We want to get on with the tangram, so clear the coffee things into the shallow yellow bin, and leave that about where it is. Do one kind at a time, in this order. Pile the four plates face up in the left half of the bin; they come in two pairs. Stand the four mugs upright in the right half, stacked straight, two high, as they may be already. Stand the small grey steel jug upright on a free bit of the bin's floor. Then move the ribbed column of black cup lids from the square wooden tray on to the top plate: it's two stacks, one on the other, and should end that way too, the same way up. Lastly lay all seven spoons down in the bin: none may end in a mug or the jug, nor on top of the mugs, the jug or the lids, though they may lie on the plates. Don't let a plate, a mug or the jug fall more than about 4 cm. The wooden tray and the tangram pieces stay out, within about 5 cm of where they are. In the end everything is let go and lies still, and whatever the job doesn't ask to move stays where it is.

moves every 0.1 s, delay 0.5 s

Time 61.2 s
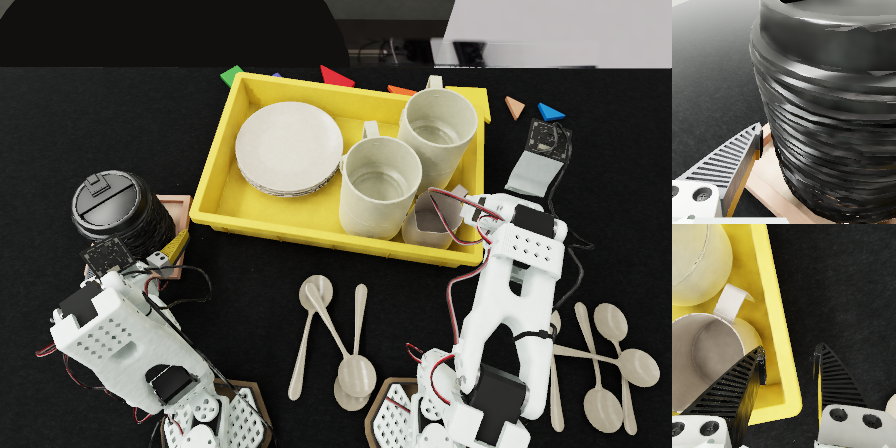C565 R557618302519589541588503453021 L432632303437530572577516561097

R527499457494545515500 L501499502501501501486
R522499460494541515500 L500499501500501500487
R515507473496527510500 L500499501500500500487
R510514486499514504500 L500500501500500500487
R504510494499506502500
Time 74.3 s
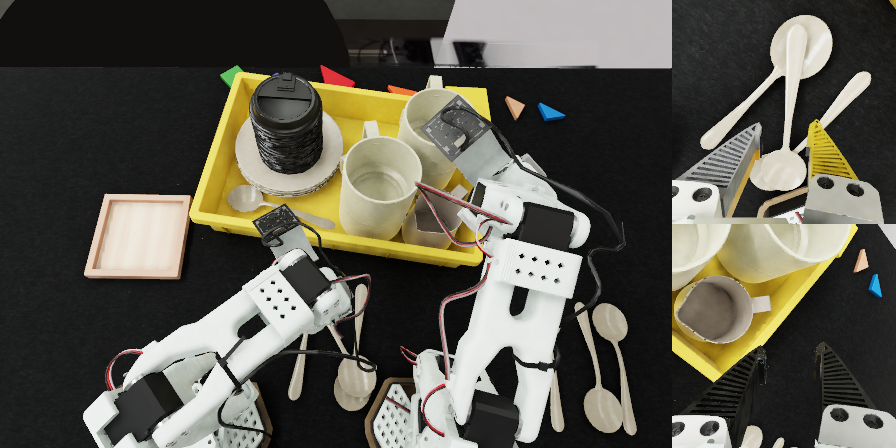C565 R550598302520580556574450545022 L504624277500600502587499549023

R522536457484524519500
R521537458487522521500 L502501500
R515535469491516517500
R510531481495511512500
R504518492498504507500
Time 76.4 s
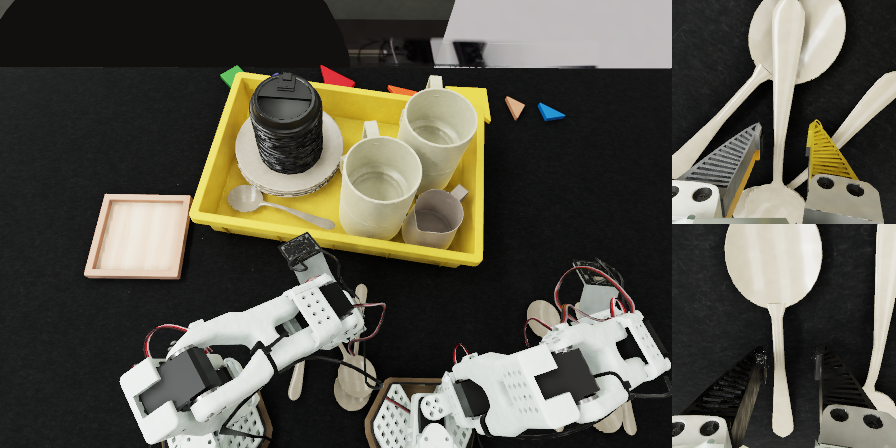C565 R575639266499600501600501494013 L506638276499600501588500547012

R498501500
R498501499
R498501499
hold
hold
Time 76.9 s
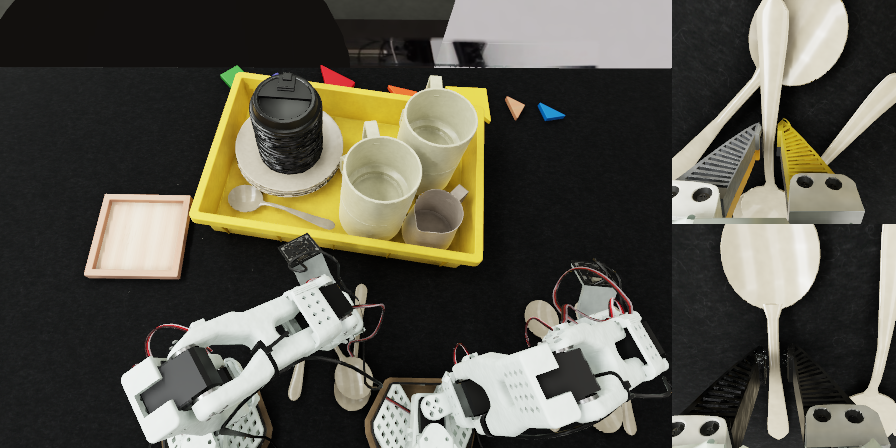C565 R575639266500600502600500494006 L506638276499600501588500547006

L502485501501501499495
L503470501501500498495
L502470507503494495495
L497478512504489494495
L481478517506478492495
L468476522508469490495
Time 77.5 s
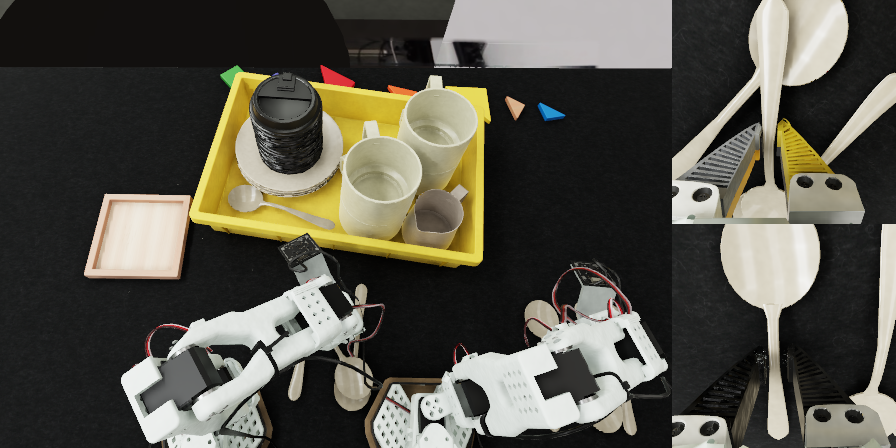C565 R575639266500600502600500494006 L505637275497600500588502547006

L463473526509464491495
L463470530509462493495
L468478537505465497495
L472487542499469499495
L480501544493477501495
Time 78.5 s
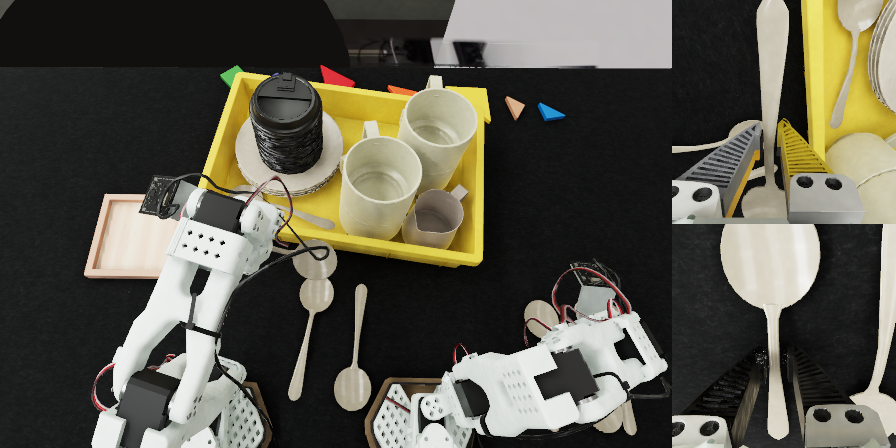C565 R575639266500600502600500494006 L484614303504598519524481595006

L505522508
L501519503
L500512499499499500514
L500502499500499500508
L501500500500500500505
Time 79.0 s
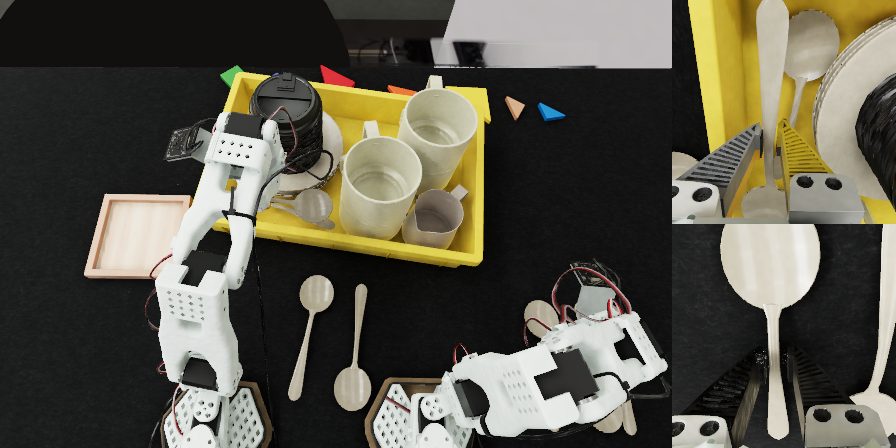C565 R575639266500600502600500494006 L484626318500600505517495598006

hold
hold
hold
hold
hold
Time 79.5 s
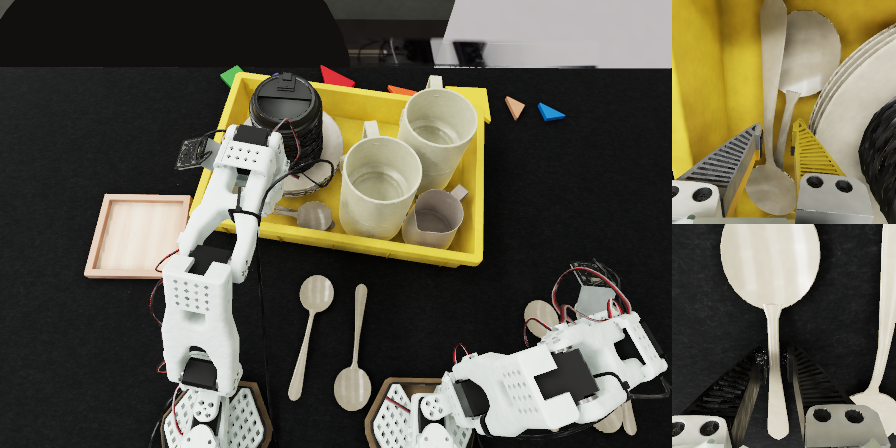C565 R575639266500600502600500494006 L484631319500600505516495599014

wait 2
R500487502500499500495 L500485499
R499473503500498500495 L499471497
R499465514504493489495 L488469494506495499500
R497463524508489480495 L477474491511490498500
R483466532511482480495 L465479481513485498500
R475467537513477480495 L458481475515481499500
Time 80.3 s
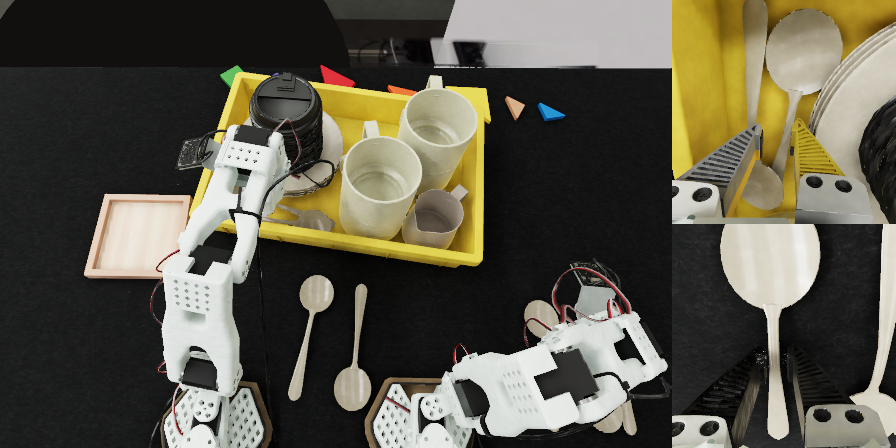C565 R573639265496600500600504494006 L484630319500600505517495599014

R469467536515475483495 L454485467512476500500
R465468534517474486495 L452487463510473501500
R462468530517472489495 L454490460504470501500
R459468527517471492495 L457493457499468499500
R456469522517471496495 L468496466500474500500
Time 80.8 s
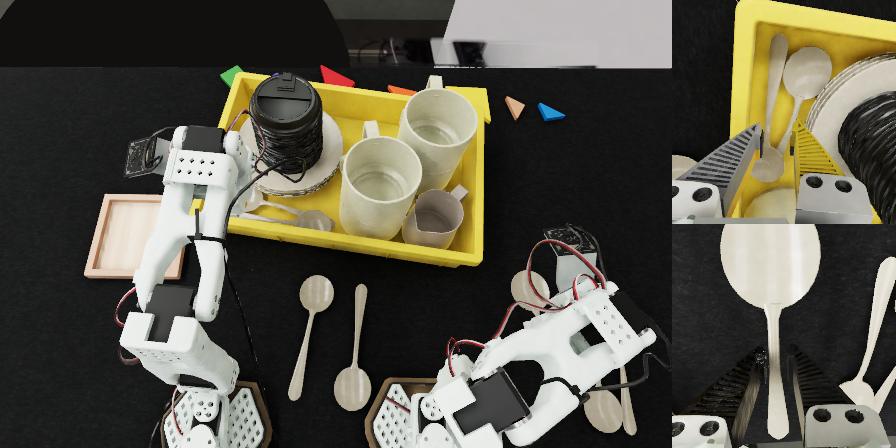C565 R565624276516598513597482518006 L472615312500597525498475597014

R453468519517471499495 L478498479504482502500
R451470515514471502495 L490500489502491501500
R449472512511470503495 L497500496
R446475510509470505495
R443478509506472506495
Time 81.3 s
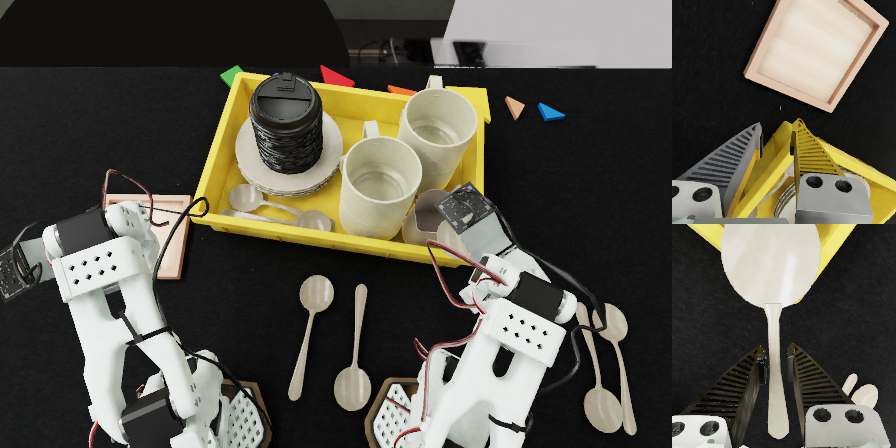C565 R545611289515589543575462554006 L449610293484594530452466581014

R441485509502475506495
R441492510499478505495
R444502515496484503495
R447508520495490502495
R455517527494496500495
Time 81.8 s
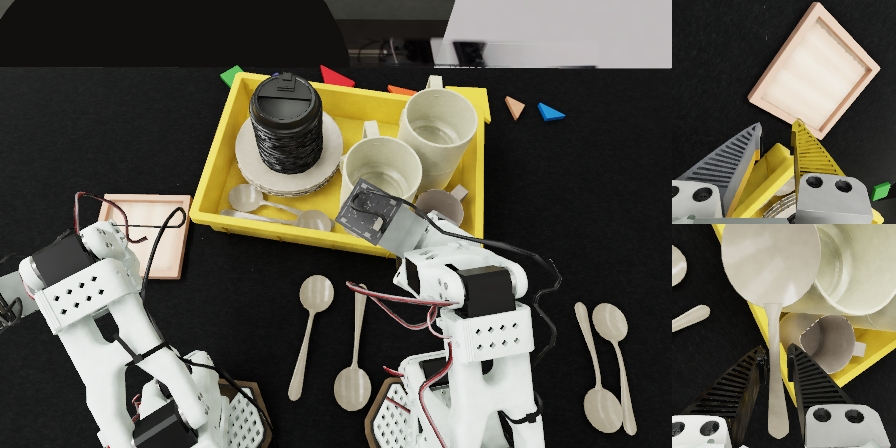C565 R519601295483583553542458580006 L447610290481594529446465577014

R461522532494501500495
R474526535494506499495
R483527537495508499495
R491525529497507499495
R496524522498505500495
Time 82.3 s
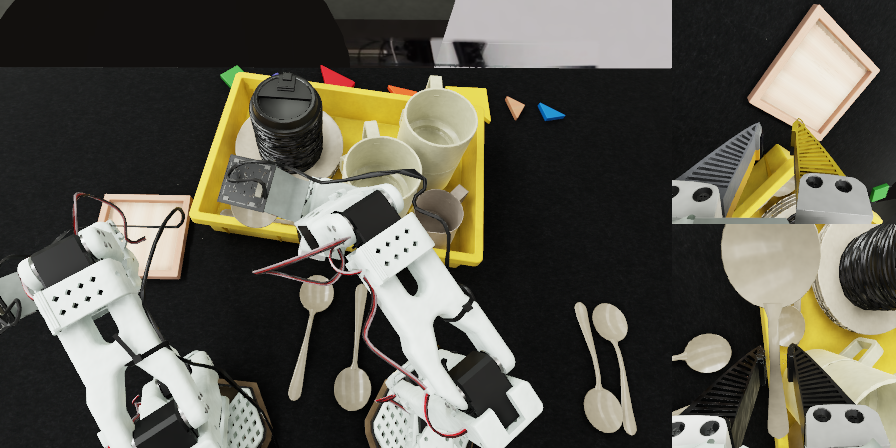C565 R493606305471588537522468592006 L447610290481594529446465576014

R497519511499503500495
R498515504500502501495
R498505503502501502514
R498497502502501502508
R497493503503501503505
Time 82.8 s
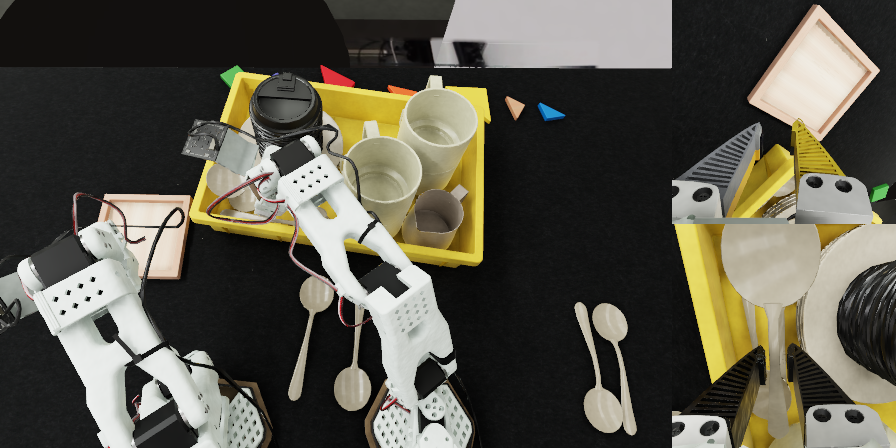C565 R485623319479593529528477593006 L447610290481594529446465576014

R497492504503501503500
R497492503503501503500
R497493503503501503500
R497493503503500502500
R499496501
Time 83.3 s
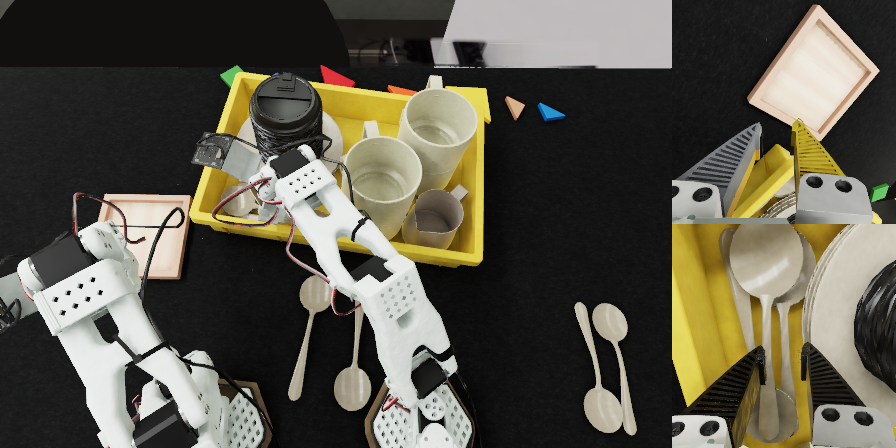C565 R485629319481595526529480594014 L447610290481594529446465576014

R499497501
hold
hold
hold
hold
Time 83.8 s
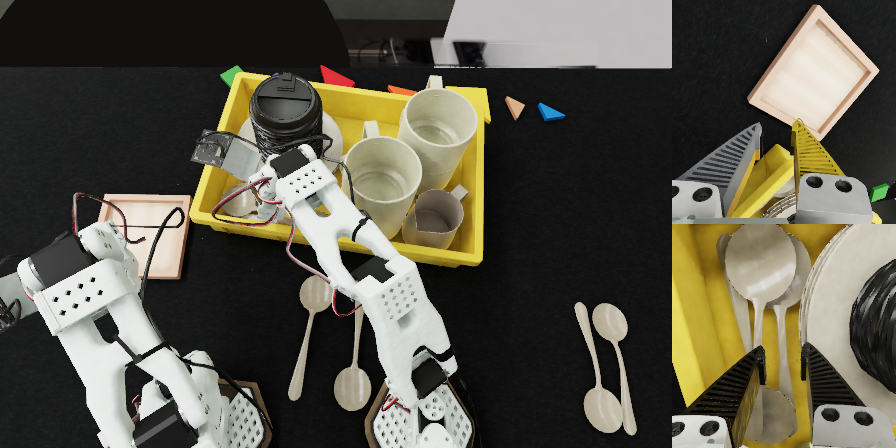C565 R485628320480594528530479593014 L447610290481594529446465576014

R498485497501499501508 L517504501495518501509
R496470495503498502508 L535508503490535501509
R505459490507498504506 L544513500488546501506
R514458484509497504500 L546517496489552503500
R527459477509498503500 L545518493492553504500
R537460475509500502500 L543517490493553504500
R548467477508505500500 L540515487494552504500
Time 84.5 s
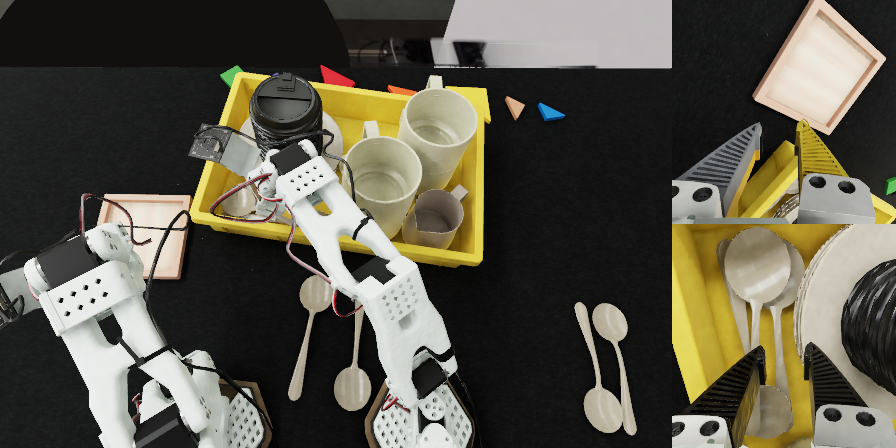C565 R485621320478593531530477592020 L453611291486595528465469588021

R554474480507508498500 L538514485495553504500
R559486483504514496500 L535511483494553505500
R561494485501518494500 L533509481493553505500
R562504486496522493500 L533507481494552505500
R562510486493525494500 L533504481494551505500
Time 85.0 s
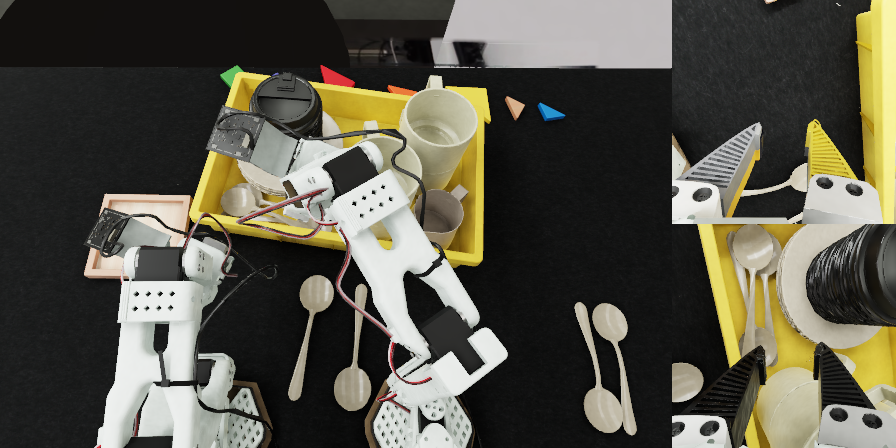C565 R499599309473585546533463587021 L476620287501599517557486581022

R560518486490527495500 L523509486496535504500
R558521486488527497500 L513516491497520503500
R556524482486527500500 L504511495497510503500
R556526479485528503500 L501504497498503502500
R554528475485528505500 L500501499
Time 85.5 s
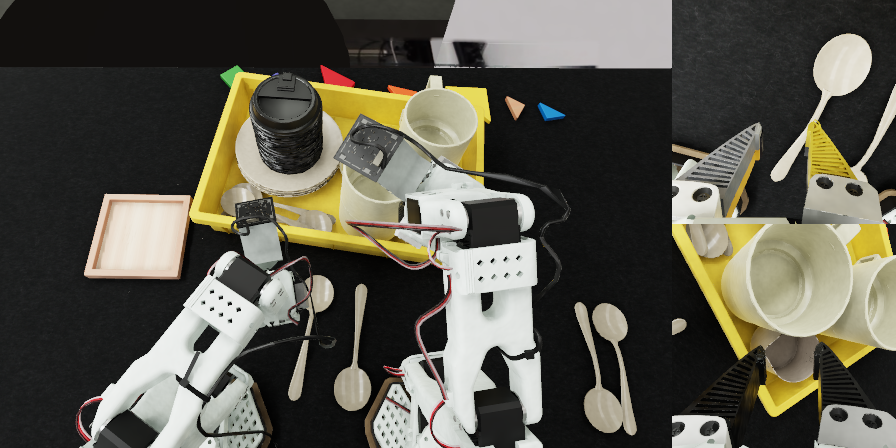C565 R531596301499586551556459572021 L494624276501600503600499499022

R553528471487527508500
R549529466488526510500
R547529464490525511500
R542529460491523512500
R538531457493522514500
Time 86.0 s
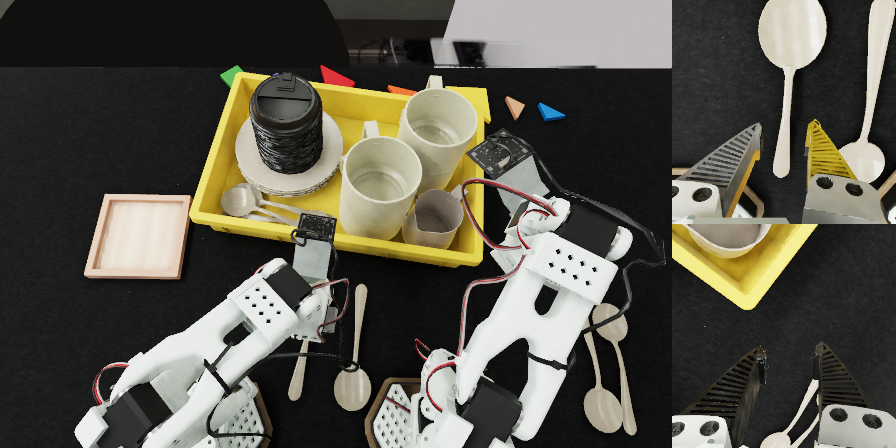C565 R560607291518595526586472543021 L497628275499600501598501481022

R527529467496517510500
R518528477498511506500
R508516489499504503500
R502507496
hold
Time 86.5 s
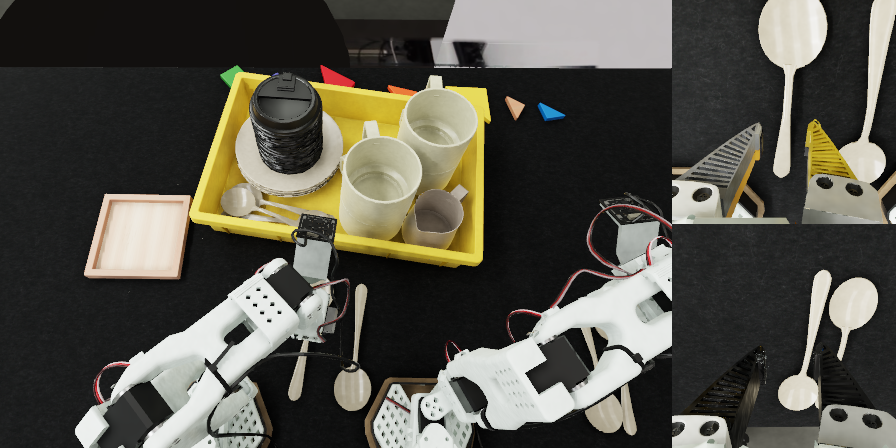C565 R584622272506600504600494504021 L497628274499600501598501481022

hold
hold
hold
hold
hold
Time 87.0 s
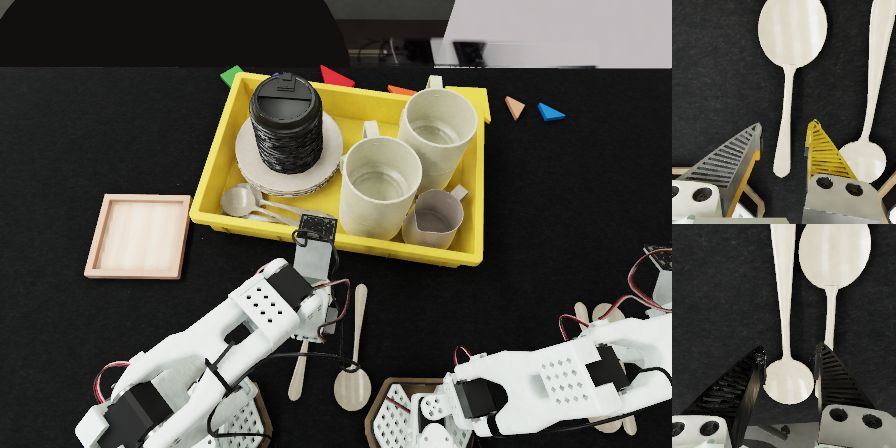C565 R588628266500600501600501493021 L497628274499600501598501481022

hold
hold
hold
hold
R499510500500500501500 L501509500
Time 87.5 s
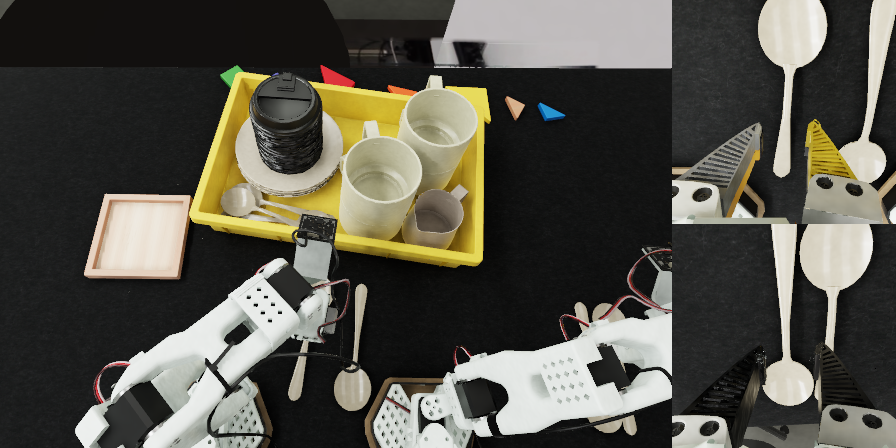C565 R588629266499600501600501494021 L497628274499600501598501481022

R498520499 L501519500501499499500
R496523499499501503500 L499521499
R496520499499502503500 L499519498
R497516499 L500515499
R497513499 L499512499
R497508500500500501479 L499507499499500501478
R497504500500501501479 L499502499499500501478
R498501500500501501488 L500500500500500500489
R498500499500500501495 L500500501501500499495
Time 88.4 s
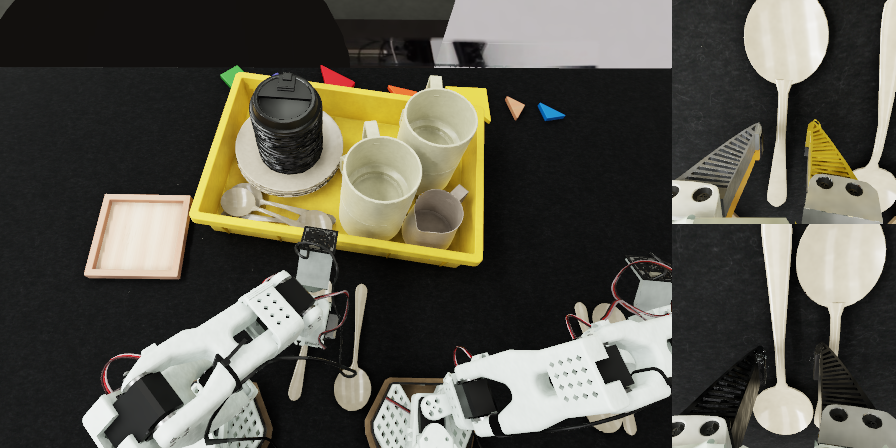C565 R588638266499600501600501494021 L498637274500600502598500480022

R498501500500500501495 L500500500500500500495
R498501500500501501495 L500500500500500500495
hold
hold
hold
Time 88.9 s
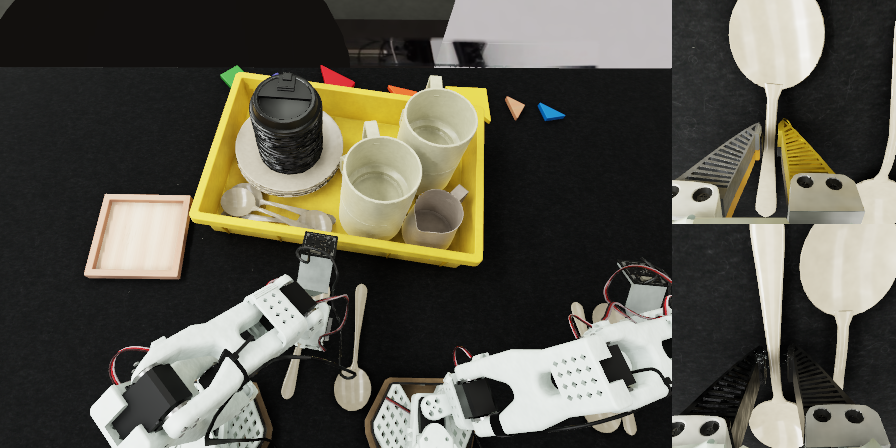C565 R588639266499600501600501494006 L498639274499600501598501480006

hold
L500484503501498499495
L500468505501496498495
L499465512501481499495
L494470517499467501495
L487476522500455500495
L482480525502447499495
L480482532502445498495
L481483538503446498495
L485489547504452498495
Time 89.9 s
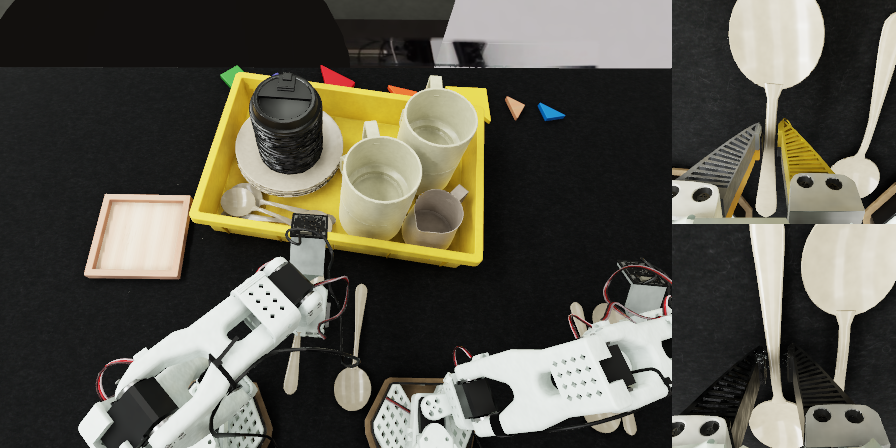C565 R588639266499600501600501494006 L497627278499600500600501505006

L489493555504458497495
L493502555504469498495
L496509551503478498495
L498516536502487499495
L499520522503493499495
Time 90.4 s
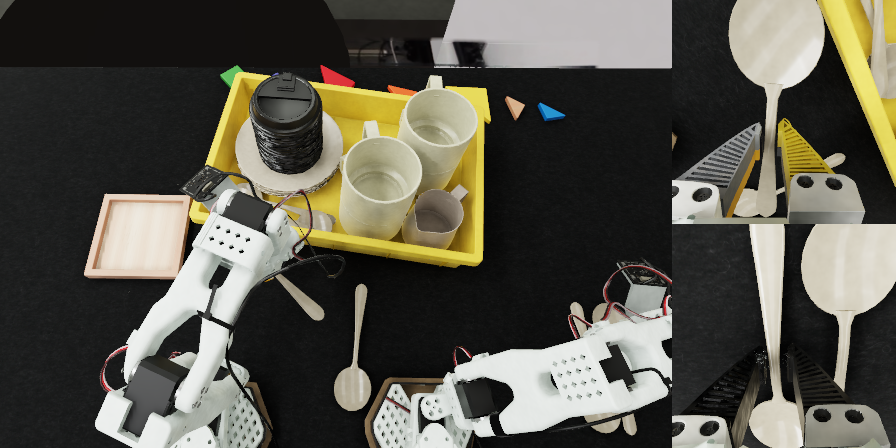C565 R588639266499600501600501494006 L488618296501600504552496585006

L500520510502496499495
L499519502
L498511499499499500514
L498502499500499500508
L498500500500499500505
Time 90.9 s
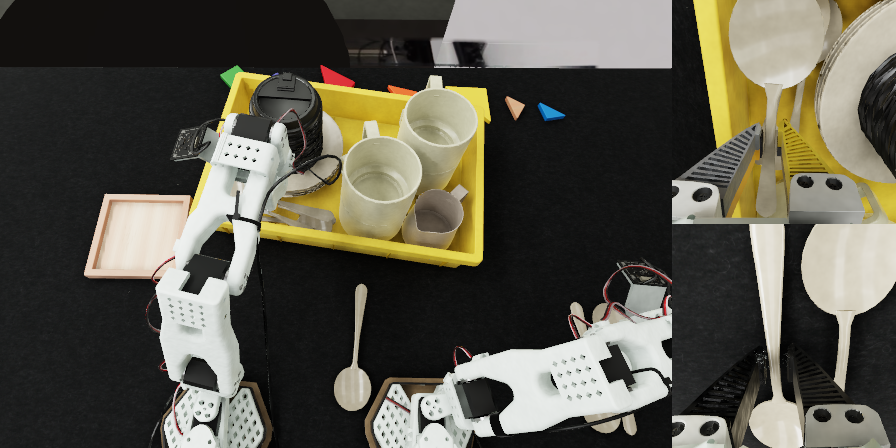C565 R588639266499600501600501494006 L486624318501600509517490598006

hold
hold
hold
hold
hold
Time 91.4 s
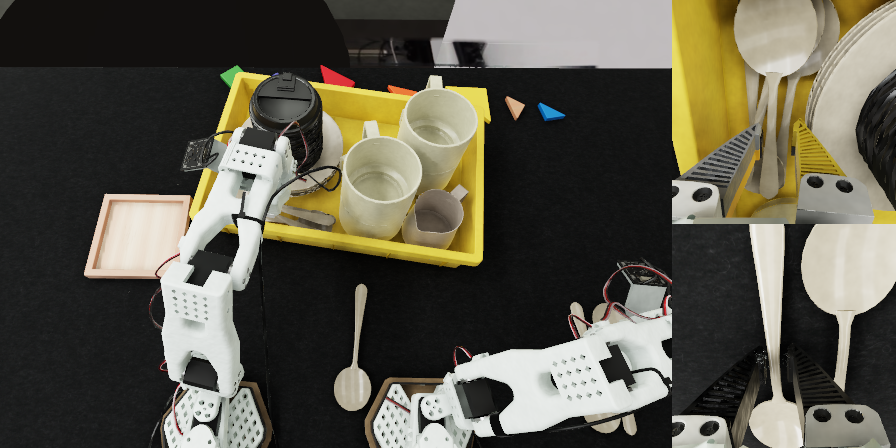C565 R588639266499600501600501494006 L486630319501600509517491598014

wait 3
R500487500 L500485499
R500474500 L500471498
R492472507501496495495 L490470495506497499500
R484474514503493491495 L481474490511493498500
R467477521503486491495 L466480481513486498500
R461477527505481488495 L457483475515481499500
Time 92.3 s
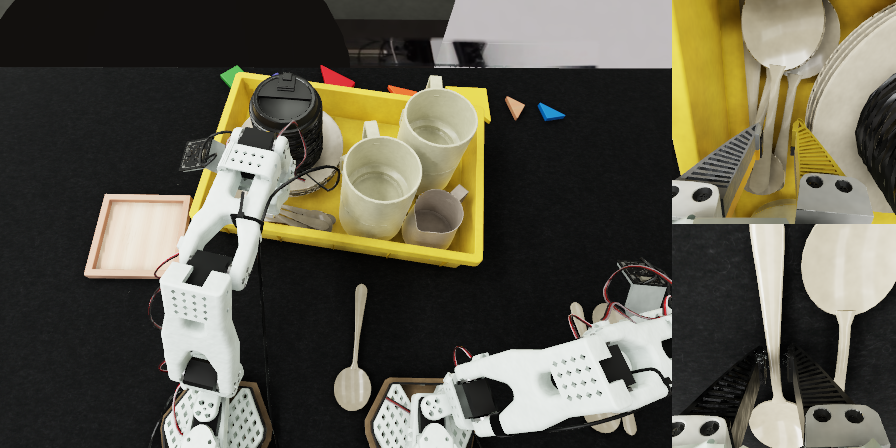C565 R587639266496600500600504494006 L486628318501600508516491598014

R457477528506477489495 L453487467511476500500
R456477528507475491495 L453491463507473501500
R455476526508472491495 L455495461501470500500
R454476525510470492495 L457497460497468499500
R455475522511469494495 L468499470499475500500
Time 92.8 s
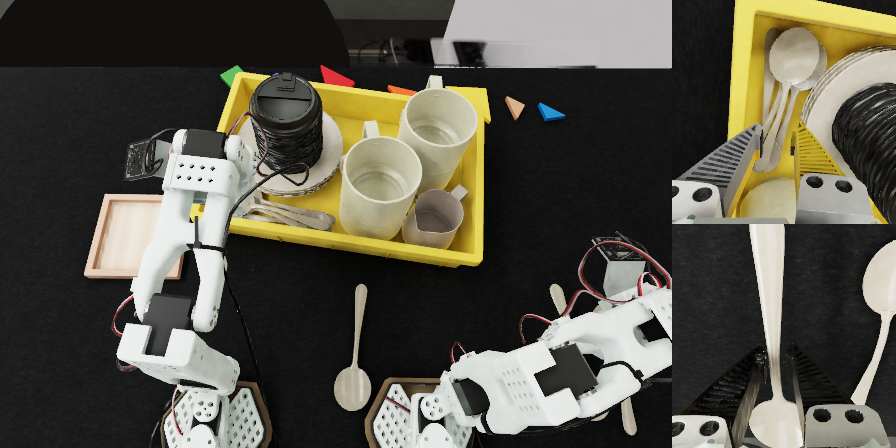C565 R574627272504600504599495510006 L472613311500596529496471596014

R455475520511468495495 L478500480503482501500
R455475517511469497495 L490501490502492501500
R455474515511469499495 L498501497
R453476513511468500495
R451478510509469502495
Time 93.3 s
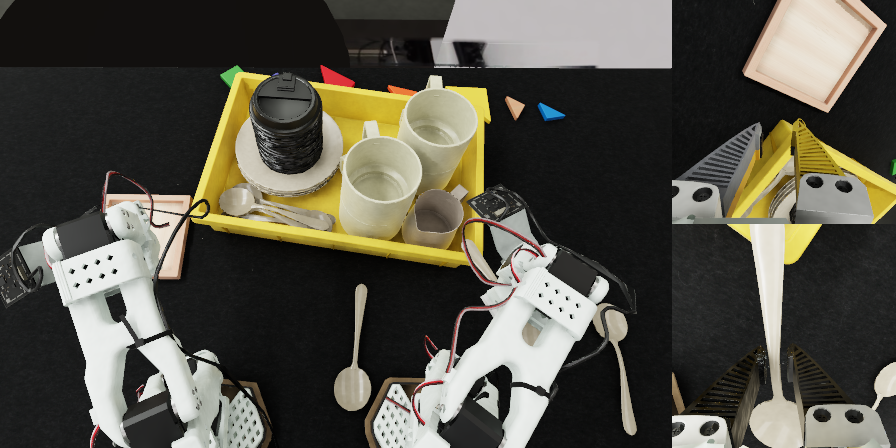C565 R550617285510597520581480555006 L449610293484594530449466579014

R447480509508470503495
R444481509507470504495
R442486508504473504495
R441490507503477505495
R443500511501483503495
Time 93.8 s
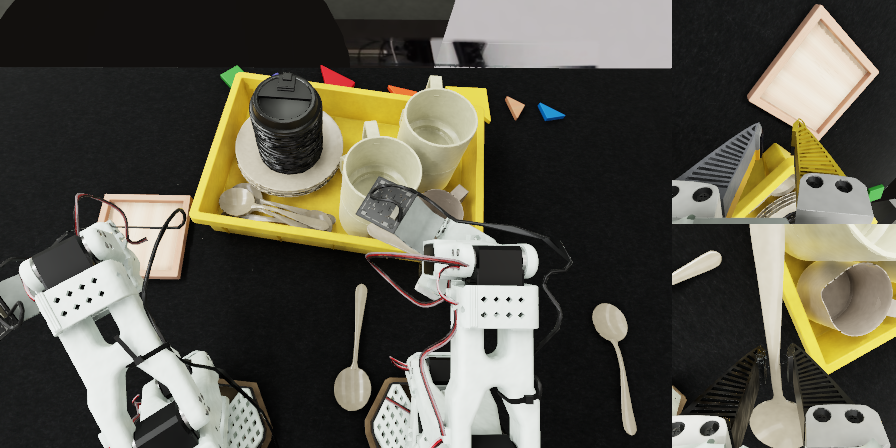C565 R526606292495593537542469585006 L447610290481594530443465575014

R445506516500488503495
R458516526498498501495
R470522535497505500495
R486530540496510499495
R496533542496512498495
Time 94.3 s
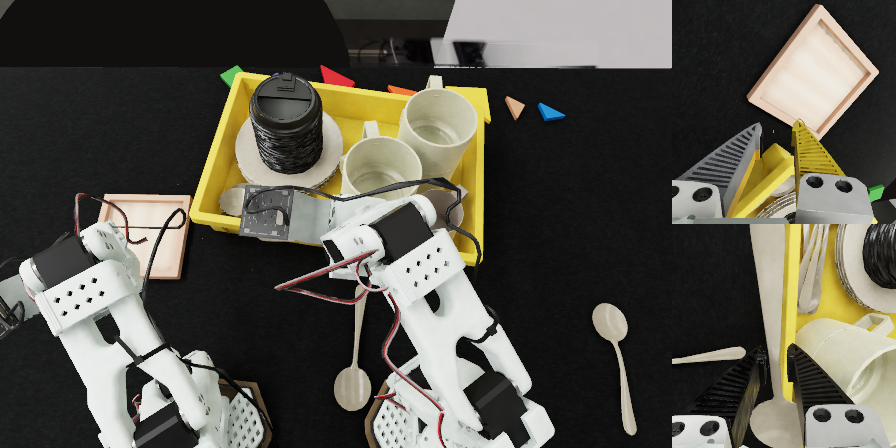C565 R498602297474591533505467594006 L447610290481594530443465575014

R503529533497510499495
R504525521499507499495
R502521511499504500495
R501518505499501500495
R501510502500500500514
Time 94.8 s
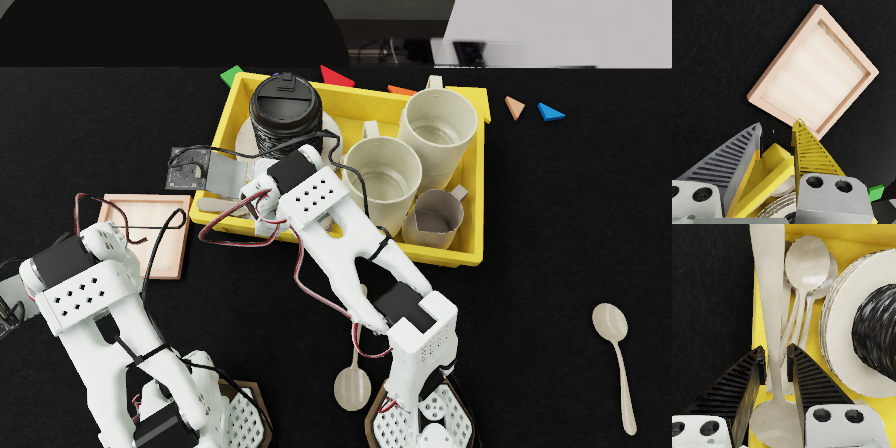C565 R484616314478593528512474596006 L447610290481594530443465575014

R500501502501500500508
R500497502501500501505
R500496502
R500496503
R499496503
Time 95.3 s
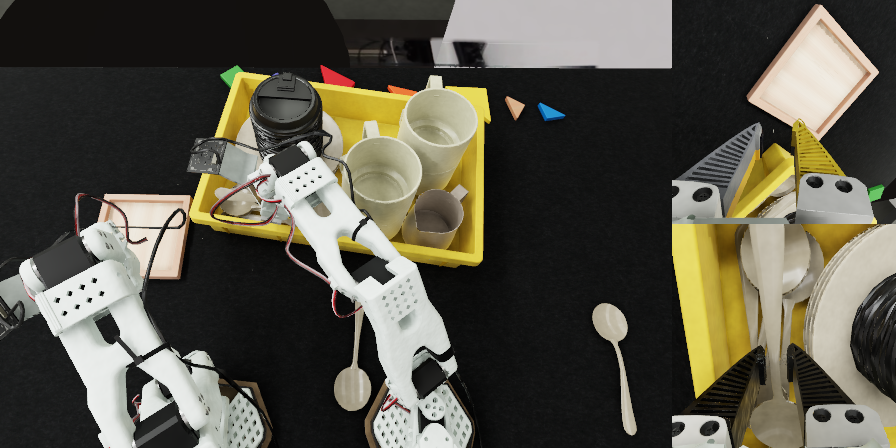C565 R486628318482595524516479596008 L447610290481594530443465575014

R499497502
hold
hold
hold
R498485498501499501509
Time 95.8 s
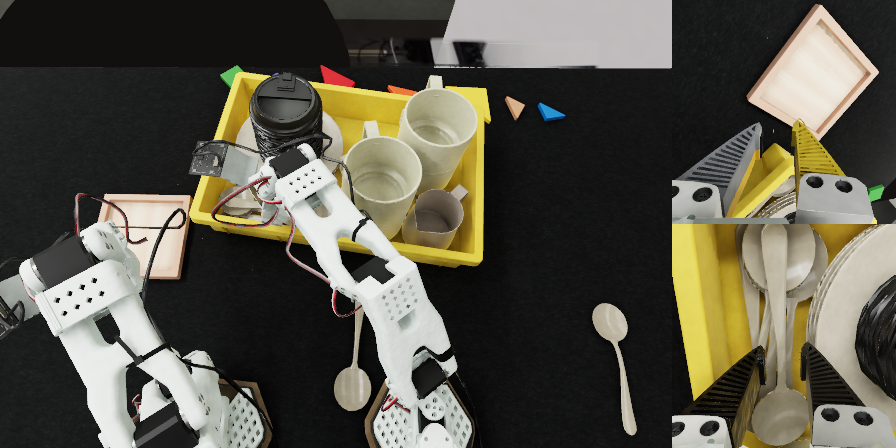C565 R485627319481595526517477596014 L447610290481594530443465575014

R497471495502498502509
R504460492507498504506
R513455489510499506500
R525455483512500506500
R533456480513501505500
R542461480512505504500
R548468481511509502500
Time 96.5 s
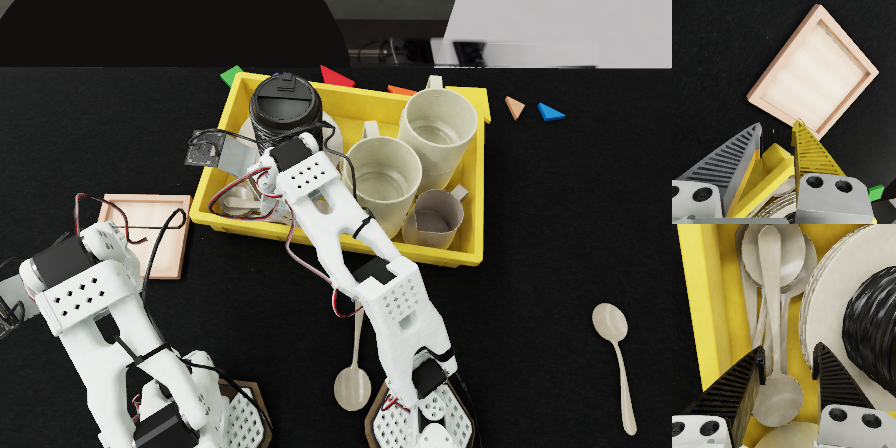C565 R487618317480594528517475595022 L447610290481594530443465575014

R554478482507514499500
R557485483506517497500
R559496485502522496500
R560503485498526495500
R558511486494527495500
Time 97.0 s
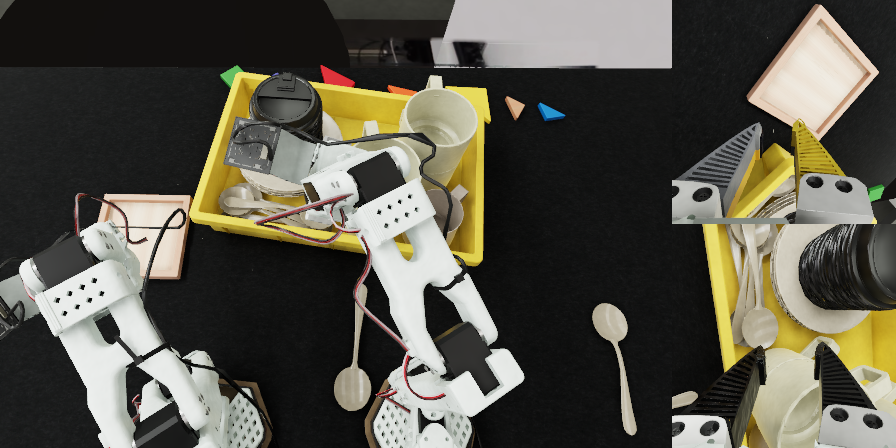C565 R504597308475584549526457587022 L447610290481594530443465575014

R556515487492528496500
R555520484489528499500
R555523483487528501500
R554526481487527503500
R553526478488527506500
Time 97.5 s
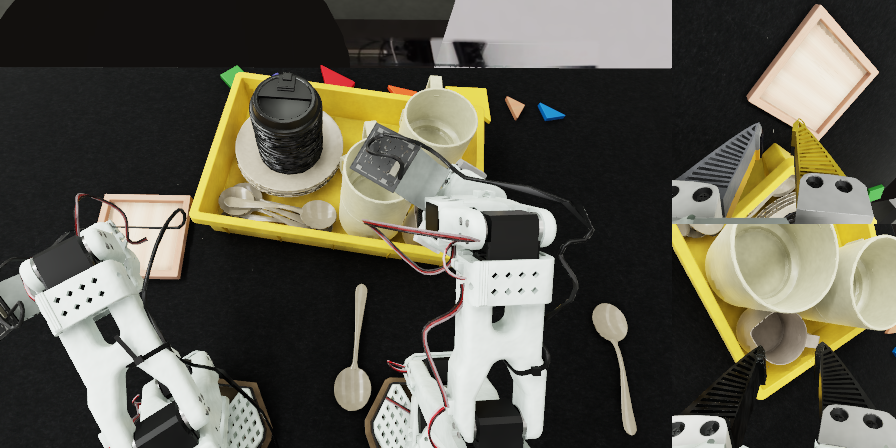C565 R535595300503584554554453570022 L447610290481594530443465575014

R551526474488526508500
R550526472489524509500
R547525468491523510500
R544526465492522511500
R541526463494520511500
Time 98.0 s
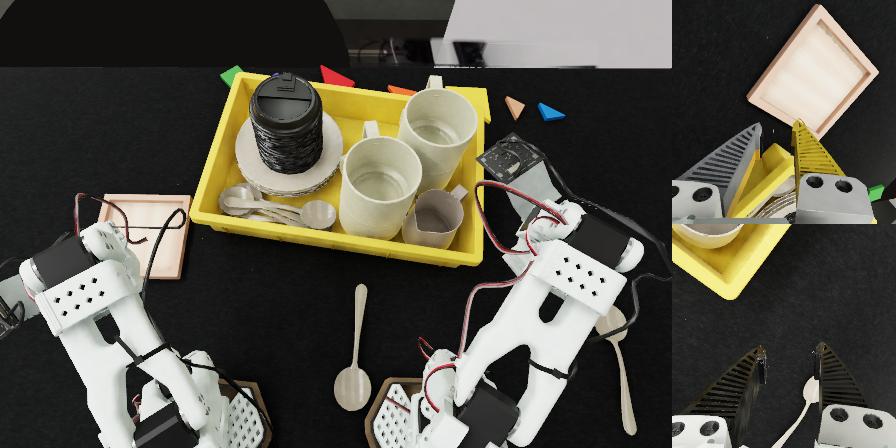C565 R563606290521594527585468543022 L447610290481594530443465575014

R539527461495519511500
R527526470497514510500
R518525479498509507500
R508514491499503503500
R502505497
